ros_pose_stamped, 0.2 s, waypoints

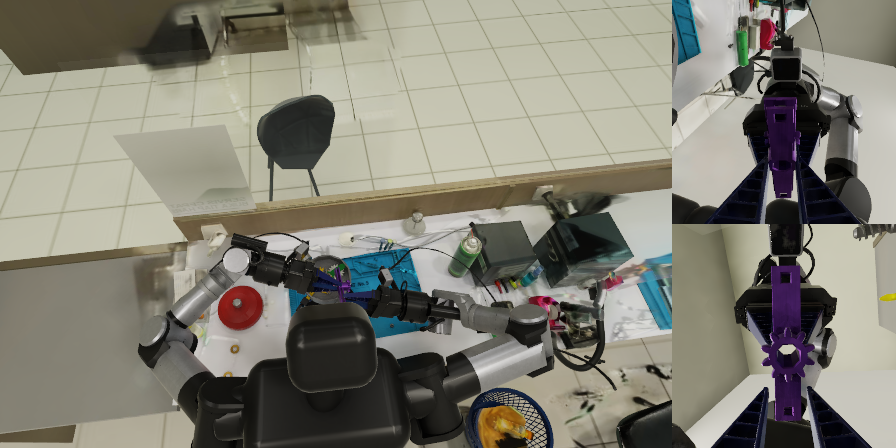R 262 -73 327, 23 94 23, -13 27 -95, 33. L 301 -57 327, -23 -94 -24, 13 -28 95, 23. Camera -83 -35 1323, 50 -3 -86, -11 -99 -2
right_pose: {position: {x: 0.2623, y: -0.0729, z: 0.3274}, orientation: {x: -0.605, y: 0.132, z: -0.019, w: 0.785}}
right_gripper: {position: 0.0326}
left_pose: {position: {x: 0.3005, y: -0.0570, z: 0.3265}, orientation: {x: 0.789, y: -0.019, z: -0.135, w: 0.600}}
left_gripper: {position: 0.0233}

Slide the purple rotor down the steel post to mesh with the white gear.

right_pose: {position: {x: 0.2524, y: -0.1061, z: 0.3203}, orientation: {x: -0.605, y: 0.132, z: -0.019, w: 0.785}}
right_gripper: {position: 0.0330}
left_pose: {position: {x: 0.3008, y: -0.0571, z: 0.3265}, orientation: {x: 0.789, y: -0.018, z: -0.135, w: 0.600}}
left_gripper: {position: 0.0000}
